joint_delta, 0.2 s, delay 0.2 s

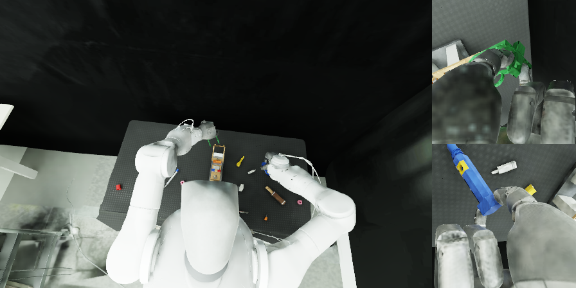R joints 108 -51 -45 90 -64 2 -30, 483 -272 114, -11 15 -98, -89 42 17, 23, tips -41 -82 195, -39 -111 195, -21 -77 97, -3 -80 91, 17 -87 79. L joints 113 2 -79 60 -86 -41 -2, 612 53 186, 50 4 -86, 48 -85 24, 13, tips -40 90 191, -40 110 192, -20 80 100, 0 82 92, 19 85 84. Camera 52 -12 1242, 43 2 -90, 10 -99 2

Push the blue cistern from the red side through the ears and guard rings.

R474484554512779427479477t500500500i500499500m500500500 L535568462485308423461487t500500500
